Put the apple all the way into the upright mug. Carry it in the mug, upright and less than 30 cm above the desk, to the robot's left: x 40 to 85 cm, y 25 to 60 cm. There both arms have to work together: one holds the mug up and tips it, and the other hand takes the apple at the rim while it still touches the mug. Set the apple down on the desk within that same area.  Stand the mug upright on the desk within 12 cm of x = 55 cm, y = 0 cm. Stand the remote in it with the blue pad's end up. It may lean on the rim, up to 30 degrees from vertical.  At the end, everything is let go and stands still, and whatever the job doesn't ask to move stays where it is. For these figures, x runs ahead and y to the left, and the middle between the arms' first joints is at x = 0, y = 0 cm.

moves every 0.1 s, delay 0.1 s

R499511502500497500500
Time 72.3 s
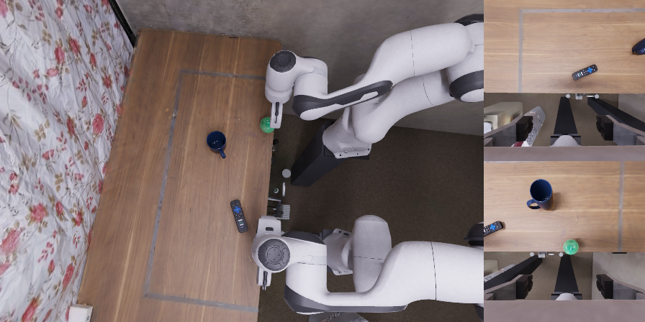C575 R531743365504600499510500600079e643654357 L518739241499600500509500600078e634655232

R499522504500494501500
R498537507500489501500
R499549509500487500500
R499550509501487499500
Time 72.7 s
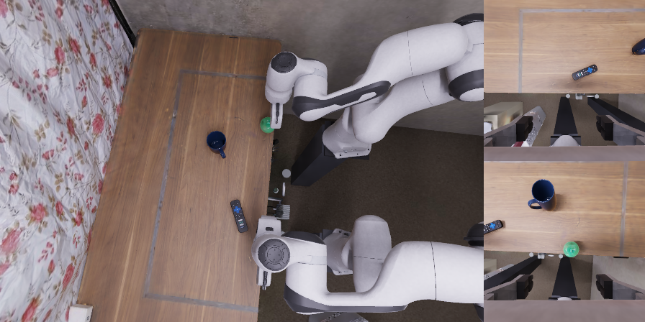C575 R530747366502600498504501600078e641653358 L518739241499600500509500600078e634655232

R499552509502486499500
R498552509502485499500
R498549507502486499500
R499547507502487499500
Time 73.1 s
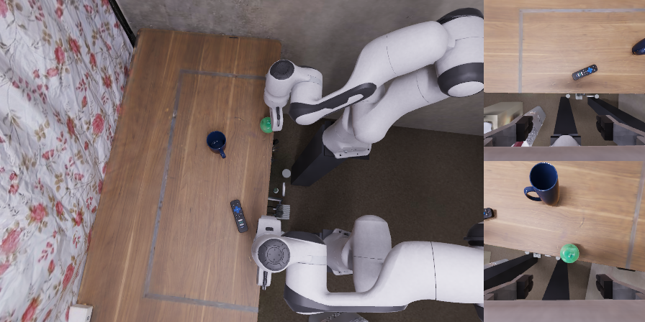C575 R530761368500600499492501600078e632650359 L518739241499600500509500600078e634655232

R499543505501488499500
R499538504501489499500
R499533503501490499500
R499527502502491499500
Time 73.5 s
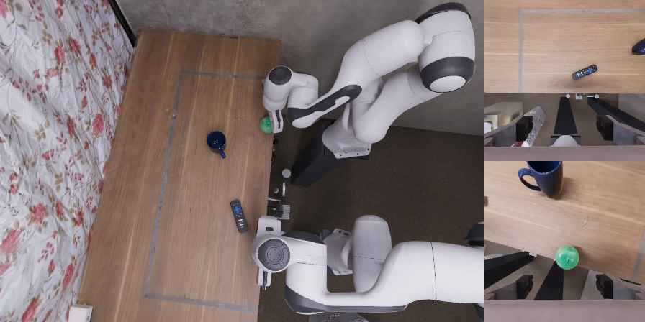C575 R529772370500600499482501598078e622648361 L518739241499600500509500600078e634655232

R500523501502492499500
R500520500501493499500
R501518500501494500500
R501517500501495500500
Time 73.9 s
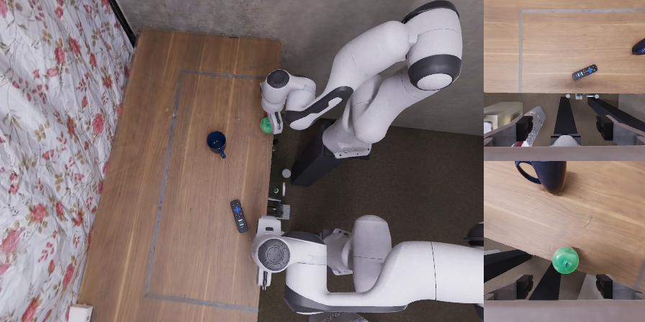C575 R529777371500600500476500597078e615647361 L518739241499600500509500600078e634655232

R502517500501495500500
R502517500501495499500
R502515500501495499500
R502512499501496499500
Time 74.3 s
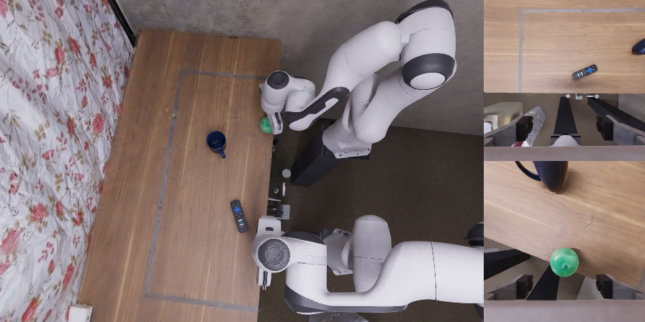C575 R529780372499600500473500596078e611647362 L518739241499600500509500600078e634655232

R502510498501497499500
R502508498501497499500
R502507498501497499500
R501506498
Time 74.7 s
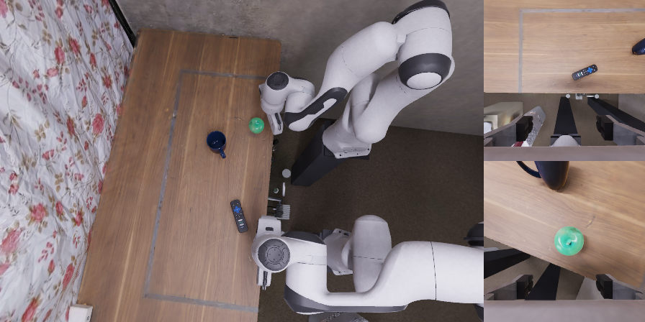C575 R529781372499600500472500596078e609647362 L518739241499600500509500600078e634655232

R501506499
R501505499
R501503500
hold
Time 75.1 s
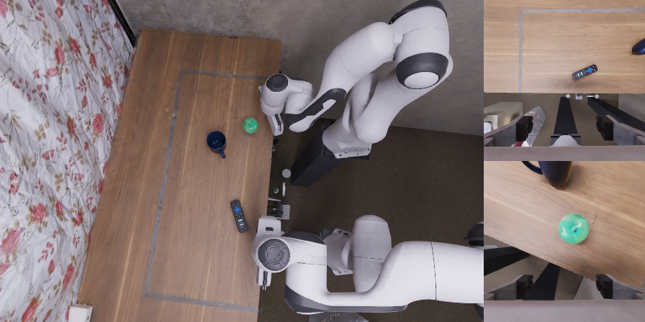C575 R529783372500600500470500595078e608647362 L518739241499600500509500600078e634655232

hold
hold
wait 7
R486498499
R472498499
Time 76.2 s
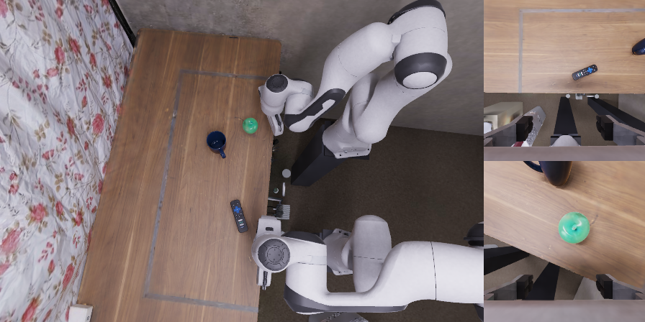C575 R529783372500600500470500595078e607647362 L518739241499600500509500600078e634655232

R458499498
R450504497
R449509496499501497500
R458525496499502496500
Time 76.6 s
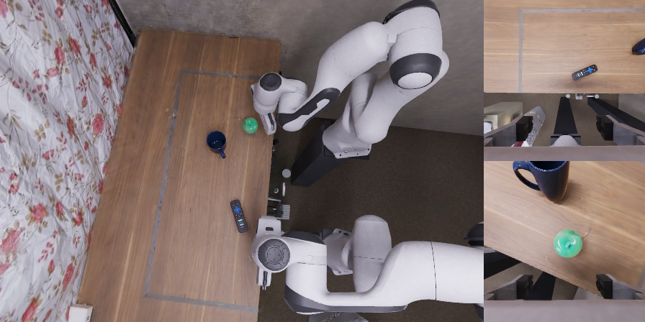C575 R519780372496600502468497595078e602648362 L518739241499600500509500600078e634655232

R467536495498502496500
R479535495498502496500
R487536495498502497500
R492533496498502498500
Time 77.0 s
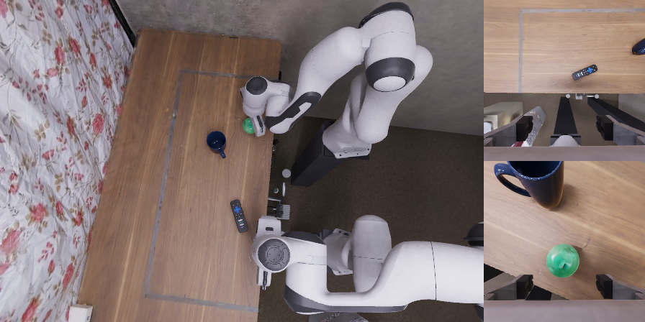C575 R511786372498600502469497595078e589650362 L518739241499600500509500600078e634655232

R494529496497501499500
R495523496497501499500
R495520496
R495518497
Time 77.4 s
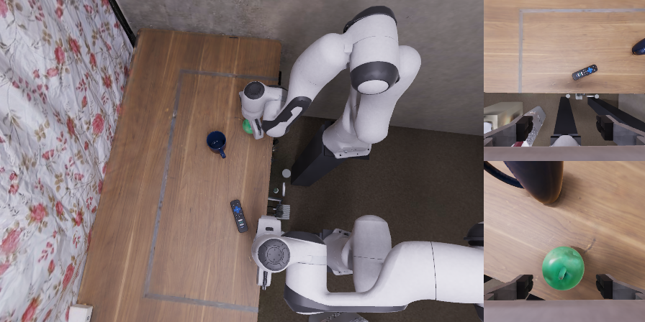C575 R510793371499600502469498595078e581653362 L518739241499600500509500600078e634655232

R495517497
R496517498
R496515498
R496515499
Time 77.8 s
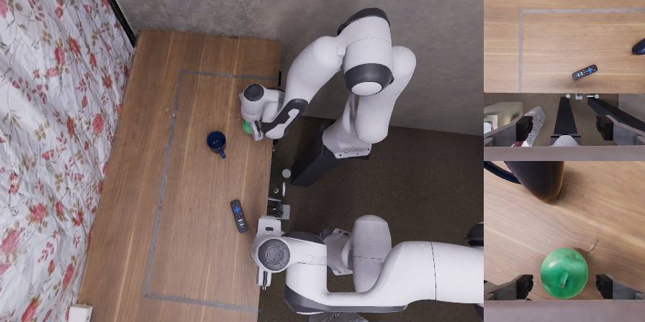C575 R510796371499600502469498595078e578654361 L518739241499600500509500600078e634655232

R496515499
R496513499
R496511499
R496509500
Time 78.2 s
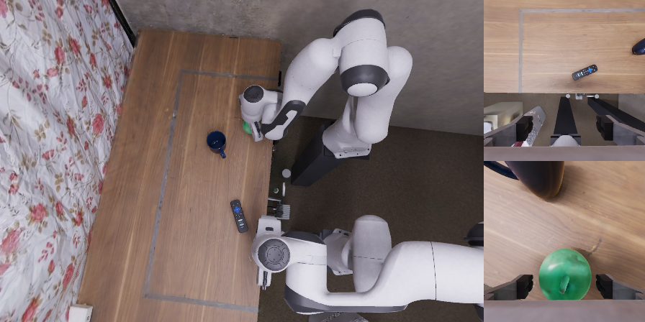C575 R510798371500600502469498595078e576655361 L518739241499600500509500600078e634655232

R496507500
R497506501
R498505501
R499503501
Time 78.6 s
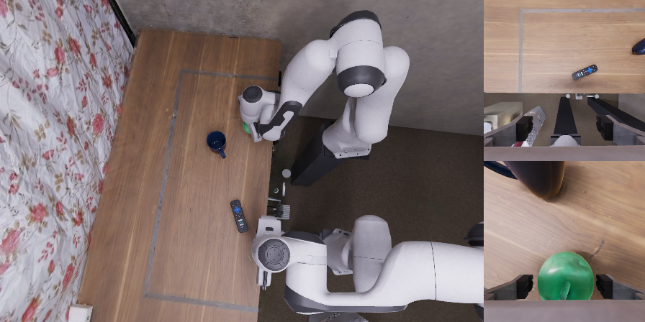C575 R509800371500600500469500595078e574656361 L518739241499600500509500600078e634655232

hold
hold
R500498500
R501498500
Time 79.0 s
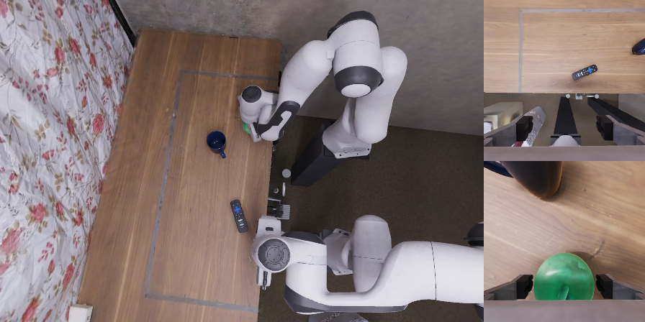C575 R509801371500600500470500595078e572657362 L518739241499600500509500600078e634655232

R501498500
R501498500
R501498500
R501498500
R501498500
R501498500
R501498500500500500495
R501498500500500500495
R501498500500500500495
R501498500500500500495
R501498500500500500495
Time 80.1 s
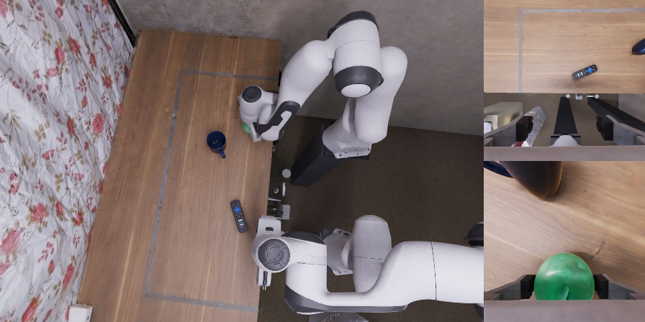C575 R509801371500600500470500595069e572657362 L518739241499600500509500600078e634655232

R501498500500500500495
R501499500500500500495
R502499500500500500495
R502500500500500500495
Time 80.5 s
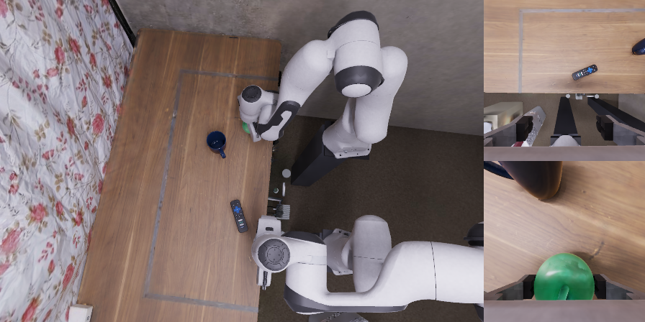C575 R508800371500600500470500595065e573657362 L518739241499600500509500600078e634655232

R502500500500500500507
R502500500
R502487500
R501473500
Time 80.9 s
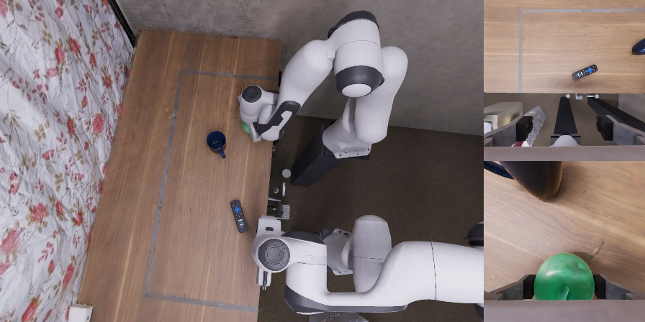C575 R508800371500600500470500595065e575656362 L518739241499600500509500600078e634655232

R500453499500497501500
R500437498499493502500
R493431493498486504500
R487432489497481506500
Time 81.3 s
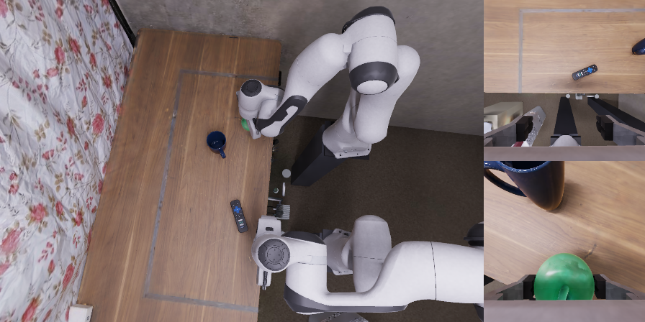C575 R506786370498600498465501594065e585652362 L518739241499600500509500600078e634655232

R479447484497480506500
R471463478497481506500
R466477475497484504500
R459488473497485503500
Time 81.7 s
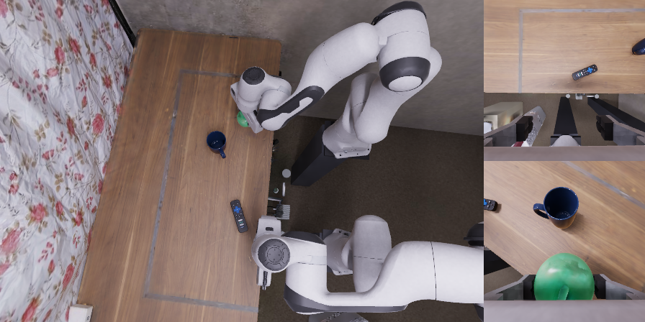C575 R502771367491599494449500586065e597648361 L518739241499600500509500600078e634655232

R455495472497487502500
R451500473498487502500
R450507473498489501500
R451511475498490500500
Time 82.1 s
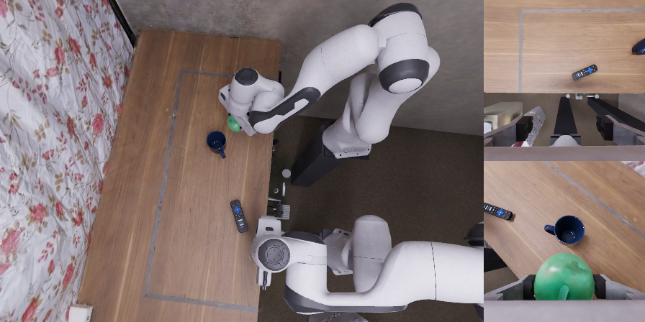C575 R492766360486598490437499578065e595649360 L518739241499600500509500600078e634655232

R456514478499492499500
R461514481499493499500
R468513485499495499500
R473511487499496499500
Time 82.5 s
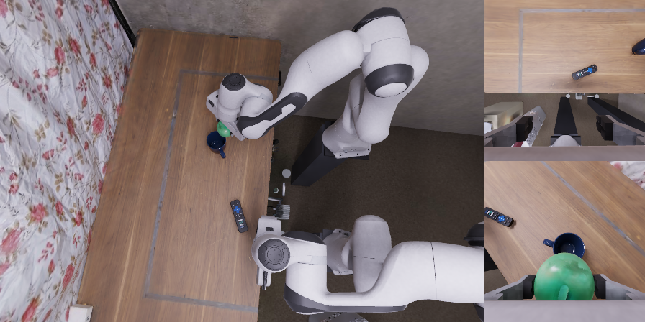C575 R482767354485598487431499572065e587651359 L518739241499600500509500600078e634655232

R476510489499497499500
R479509489
R480509490
R481510490499498499500
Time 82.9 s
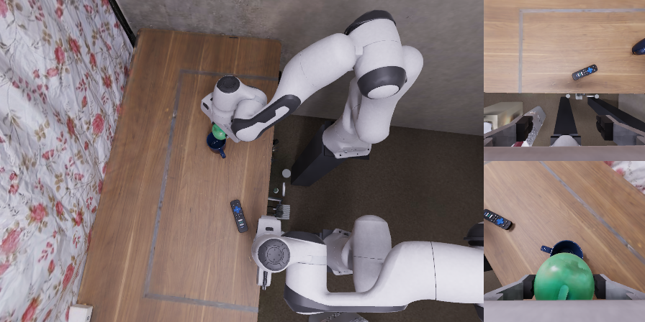C575 R478767352484598486429498570065e582652358 L518739241499600500509500600078e634655232

R481510490
R481511490499498499500
R483510491
R486510493
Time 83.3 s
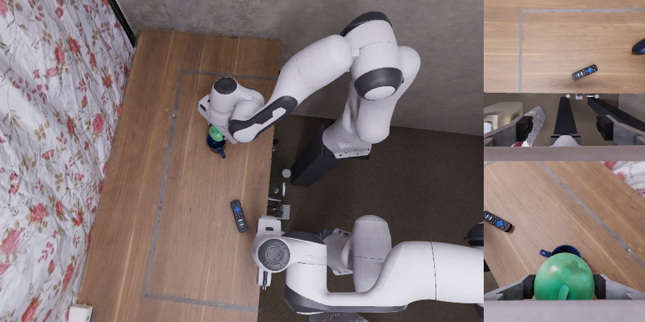C575 R476767350484598486428498569065e581653358 L518739241499600500509500600078e634655232

R488510494
R490509495
R490509495
R490509495
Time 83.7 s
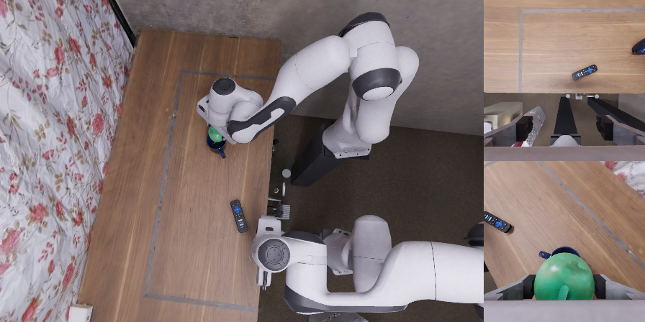C575 R475768350484598485427498569065e580654358 L518739241499600500509500600078e634655232

R491508496
R493507497
R496504499
hold
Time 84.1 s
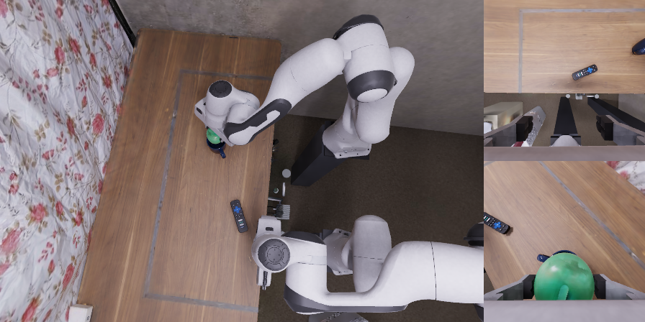C575 R472770348485598485427500568065e577655357 L518739241499600500509500600078e634655232

R501498501
R502496502
R503496502
R503497501
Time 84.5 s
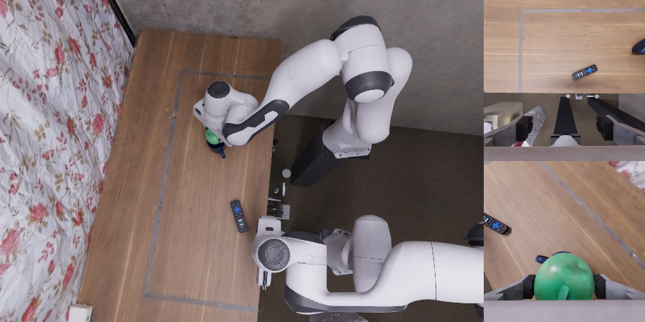C575 R472771349486598485427500569065e576655357 L518739241499600500509500600078e634655232

R503497500
R503497500
R503497500
R503497500
R503498500
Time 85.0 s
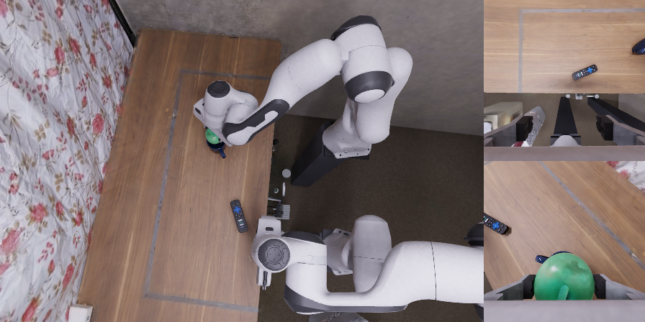C575 R472770349485598485427500569065e576655357 L518739241499600500509500600078e634655232

R503499500
R503500500
R503501500
R502501500
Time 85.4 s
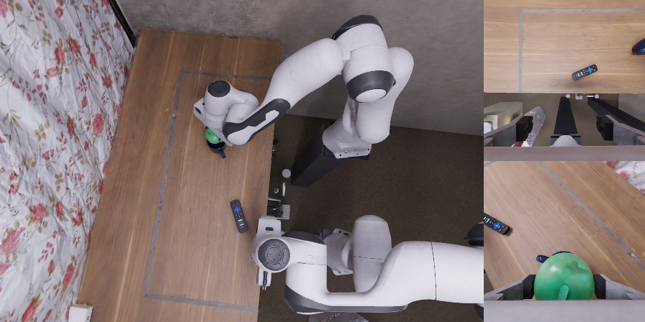C575 R472769349486598485427500569065e576655357 L518739241499600500509500600078e634655232

hold
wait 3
R499512500
R499523500
R498524500
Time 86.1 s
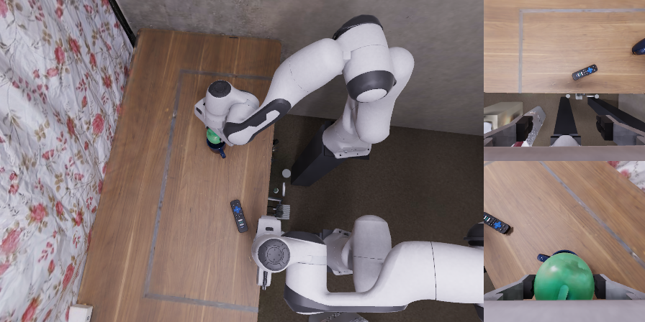C575 R473770349486598485427500569065e576655357 L518739241499600500509500600078e634655232

R496529500
R494530499
R493530499
R492526498
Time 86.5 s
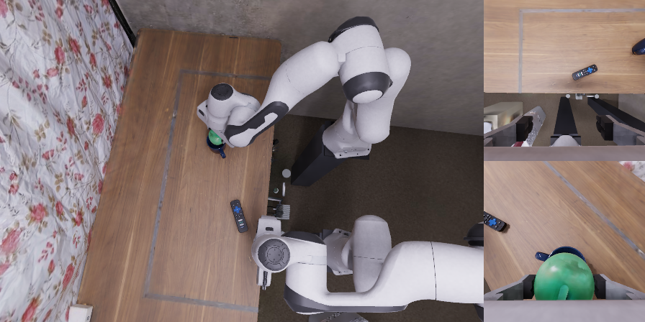C575 R474776349486598485428500570065e574656357 L518739241499600500509500600078e634655232

R492523498
R492520498
R492518499
R492518499
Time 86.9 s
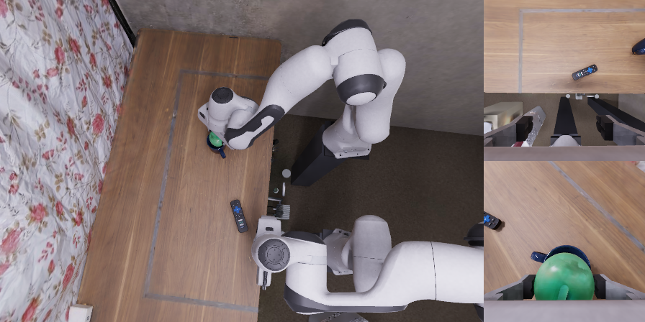C575 R474780349486598486428500570065e571658357 L518739241499600500509500600078e634655232

R493516499
R493517499
R493518499
R492516499
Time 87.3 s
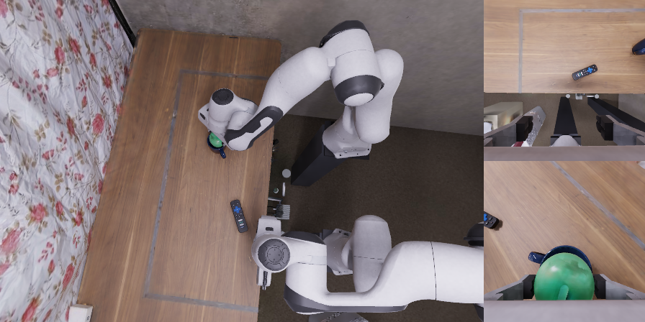C575 R474782349486598486428500570065e570659356 L518739241499600500509500600078e634655232

R492514500
R492512500
R492511500
R492510500
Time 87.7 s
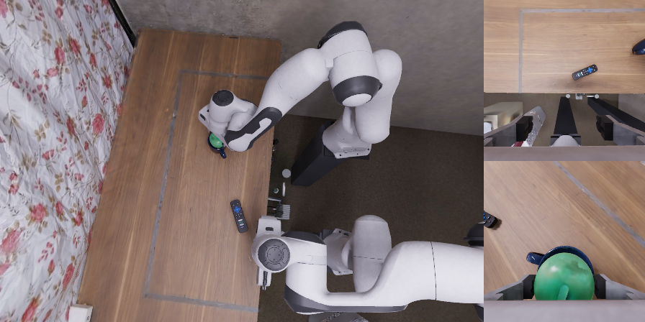C575 R474784349486598486428500570065e569659356 L518739241499600500509500600078e634655232

R492509501
R493507502
R495504502
R497501501
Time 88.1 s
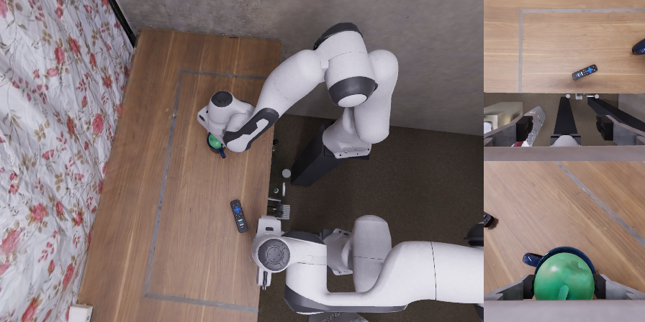C575 R472786349486598485427500569065e566661357 L518739241499600500509500600078e634655232

hold
R501497499
R501498499
R501498499
R501498499
R501498500
R501498500
R501498500
R501498500
R501498500500500500514
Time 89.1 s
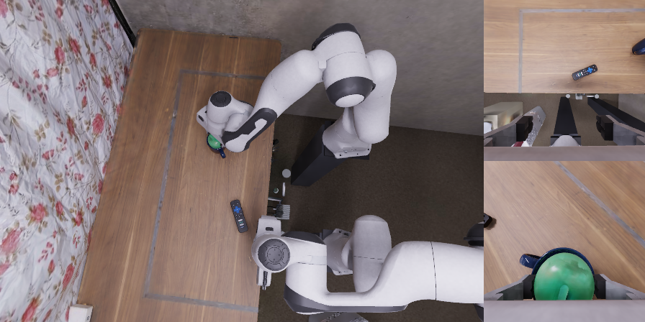C575 R472787349485598485427500569065e565661357 L518739241499600500509500600078e634655232

R501498500500500500514
R501498500500500500510
R501498500
R502498500
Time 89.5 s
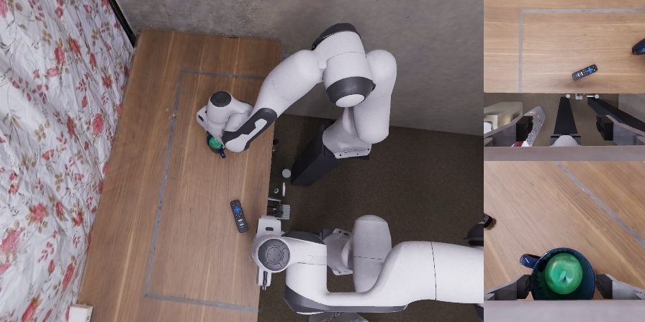C575 R472786349485598485427500569078e566661357 L518739241499600500509500600078e634655232

R502499500
R503490498503497499500
R504480497506495498500
R506478494512490496495
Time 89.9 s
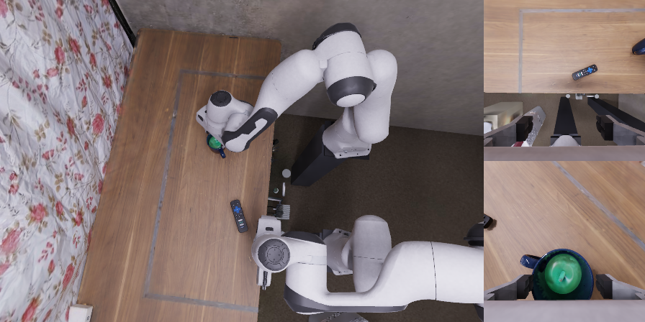C575 R472785348485598485426499567078e567660356 L518739241499600500509500600078e634655232

R508478491517487495495
R509484489521485494493
R509490489522484494493
R508496490523484494495
